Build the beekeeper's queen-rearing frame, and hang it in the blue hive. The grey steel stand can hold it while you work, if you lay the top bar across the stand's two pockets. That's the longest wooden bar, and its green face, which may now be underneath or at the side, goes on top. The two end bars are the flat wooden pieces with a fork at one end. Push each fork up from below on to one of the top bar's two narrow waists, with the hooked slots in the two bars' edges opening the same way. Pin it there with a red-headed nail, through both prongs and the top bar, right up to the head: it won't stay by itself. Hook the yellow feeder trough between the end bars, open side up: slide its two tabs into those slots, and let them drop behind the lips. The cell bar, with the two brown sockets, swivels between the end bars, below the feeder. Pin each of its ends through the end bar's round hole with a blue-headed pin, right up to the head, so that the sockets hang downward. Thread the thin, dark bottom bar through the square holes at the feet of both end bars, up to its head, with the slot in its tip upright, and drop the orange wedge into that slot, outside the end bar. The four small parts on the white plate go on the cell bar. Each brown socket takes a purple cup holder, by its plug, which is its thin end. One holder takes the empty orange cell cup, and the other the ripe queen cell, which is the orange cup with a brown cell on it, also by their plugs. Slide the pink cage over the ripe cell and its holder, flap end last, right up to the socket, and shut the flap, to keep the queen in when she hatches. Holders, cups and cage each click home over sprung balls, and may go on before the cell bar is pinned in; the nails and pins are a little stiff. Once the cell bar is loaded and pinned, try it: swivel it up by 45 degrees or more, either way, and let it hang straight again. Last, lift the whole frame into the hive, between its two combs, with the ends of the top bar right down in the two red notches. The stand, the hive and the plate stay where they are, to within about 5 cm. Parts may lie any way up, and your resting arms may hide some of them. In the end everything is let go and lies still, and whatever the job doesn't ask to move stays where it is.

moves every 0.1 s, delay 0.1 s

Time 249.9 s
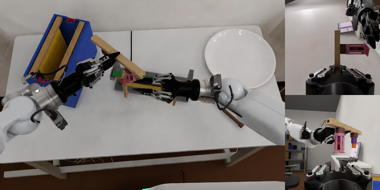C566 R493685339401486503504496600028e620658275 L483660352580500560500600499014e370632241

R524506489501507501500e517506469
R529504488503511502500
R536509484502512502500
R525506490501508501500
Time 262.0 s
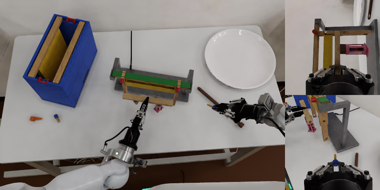C566 R564744346437569535550502586013e633667234 L504734352537492592502600508014e408695250

R471487516503488502490
R470488514503488502490
R471488514502489502490
R483492509501494501490
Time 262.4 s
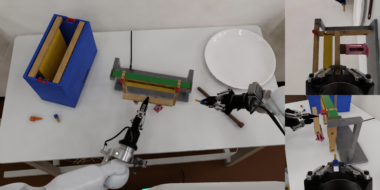C566 R553740350430567525534501594013e628672244 L504734352537492592502600508014e408695250

R486493509502495501490
R487496506501494501490
R485495506501494501490
R488495506501496501490
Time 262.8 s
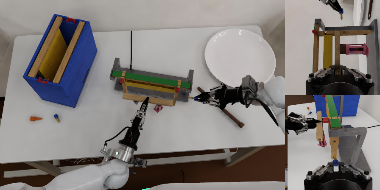C566 R547738352427566520526500596013e624674251 L504734352537492592502600508014e408695250

R490495504501496501490
R492497503501497500490
R492497504501497500490
R492497503500497501490
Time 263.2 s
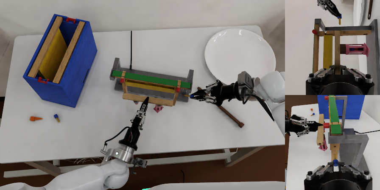C566 R544737353426566517521499598013e622674254 L504734352537492592502600508014e408695250

R492497503500497501490
R495498502
R497498501
hold
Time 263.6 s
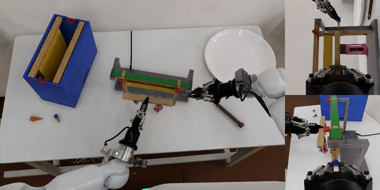C566 R541736354425565514519500598013e621675257 L504734352537492592502600508014e408695250

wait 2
L501500503
L502501506
L502500507
L502499508e504505495
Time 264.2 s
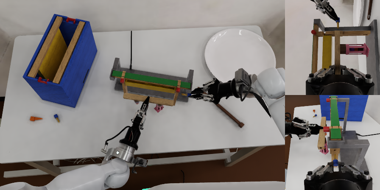C566 R541736354425565514519500598013e621675257 L505735353537492592502600508014e408695250

L502499508e504506493
L501501507500500500490
L500501504
L499500502
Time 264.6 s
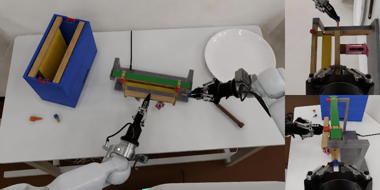C566 R541736354425565514518500598013e621675257 L505735355538492592502600508014e410697250

hold
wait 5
L501499503
L501499506
L501499508
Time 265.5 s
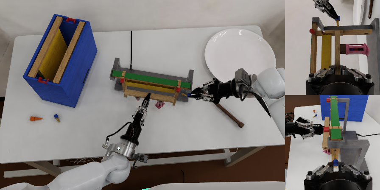C566 R541736354425565514518500598013e621675257 L505735356538492592502600508014e410697250

L502500508
L502500508e505506494
L501500508e505507492
L499501507
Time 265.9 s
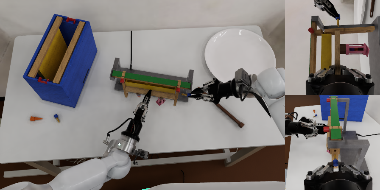C566 R541736354425565514518500598013e621675257 L506734360538491592502600509014e412697250

L500502507
L502501507
L502499508
L501500506e505505494
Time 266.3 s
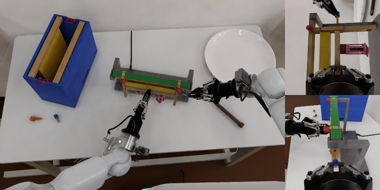C566 R541736354425565514518500598013e621675257 L506735362538492592502600508014e413698250

L500500503e503505492
L498502500
hold
hold
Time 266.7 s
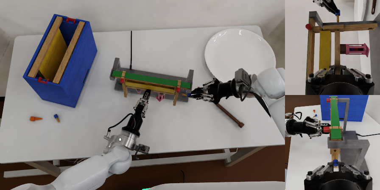C566 R541736354425565514518500598013e621675257 L506734364538492592502600508014e414700249

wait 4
R498500501
R496500501500499501490 L501500499500499500490
R495500501501499502490 L501501499500498500490
R495501502
R497502501 Le505506491
Le504505492
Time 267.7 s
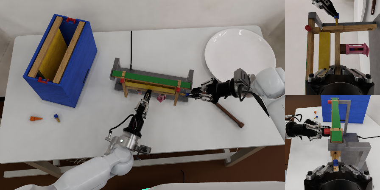C566 R539735354424564514517499599013e620676258 L507735363537492593502600508014e415700248

L498501500
hold
hold
hold
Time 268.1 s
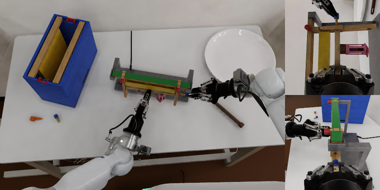C566 R539736354424564514517499599013e620676258 L507735363536492593502600508014e416701247

hold
hold
hold
hold
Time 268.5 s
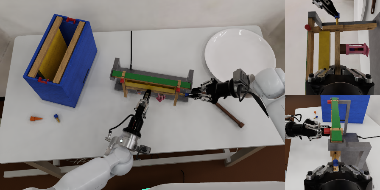C566 R539736355424564514517499598013e620676258 L507735363536492593502600508014e416701246

hold
R497499501
R494499502500501501490
R495499501
R494499500
R493499501
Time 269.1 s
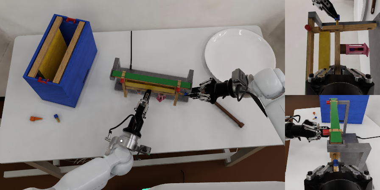C566 R538736355424563515519499598013e619676258 L507735363536492593502600508014e416701246

R493498501
R493498501
R492499501
R493499501
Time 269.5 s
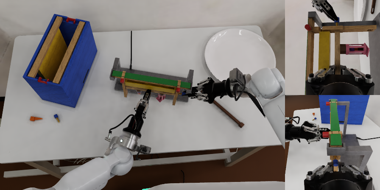C566 R536736355424563515519500598013e618677258 L507735363536492593502600508014e416701246

R496499501
R498499500
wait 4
R498499500
R498499500496500501490
R497500500493500502490
